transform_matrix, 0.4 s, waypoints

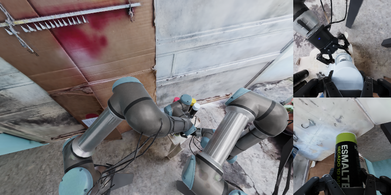R 451 -199 157, 23 82 -53, -94 32 8, 67. L 476 -185 290, -8 -1 -100, -47 88 3, 66. Camera 72 -10 1213, 56 12 -82, 11 -99 -7
right matrix: -0.230 -0.945 0.234 0.451 -0.480 0.320 0.817 -0.199 -0.846 0.075 -0.527 0.157; gripper: 0.067
left matrix: -0.880 -0.469 -0.080 0.476 -0.469 0.883 -0.012 -0.185 0.077 0.027 -0.997 0.290; gripper: 0.066

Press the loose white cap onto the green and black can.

right matrix: -0.216 -0.951 0.220 0.444 -0.487 0.300 0.820 -0.192 -0.846 0.070 -0.528 0.161; gripper: 0.027
left matrix: -0.880 -0.467 -0.082 0.476 -0.468 0.883 -0.007 -0.185 0.075 0.032 -0.997 0.291; gripper: 0.026
